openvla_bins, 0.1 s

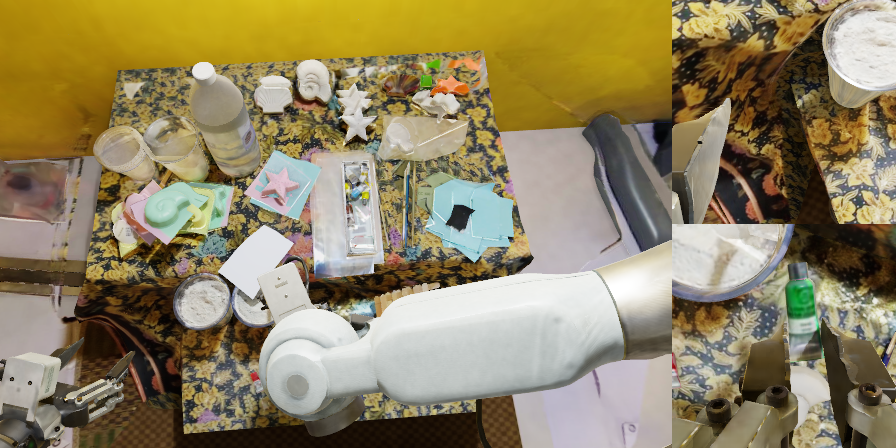R -59 148 696, -12 7 99, 91 -39 14, 14. L -317 172 601, 13 -35 93, 98 18 -7, 74. Camera 858, 0 -36 -93

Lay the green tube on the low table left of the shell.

119 147 136 127 128 128 0 128 128 128 128 128 128 204
